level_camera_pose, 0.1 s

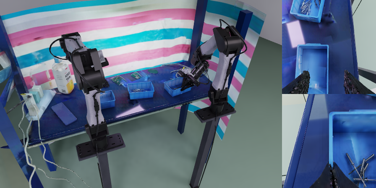R 240 806 1035, -62 71 -33, -47 0 88, 2. L -195 648 904, 53 83 18, 32 0 -95, 43. Camera 842, 0 63 78, 100 -1 0
R560702509438571467453500588002 L451662476553583518532500405043

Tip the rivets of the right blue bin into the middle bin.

R560699509438571466453500588000 L451662476553583518532500405044
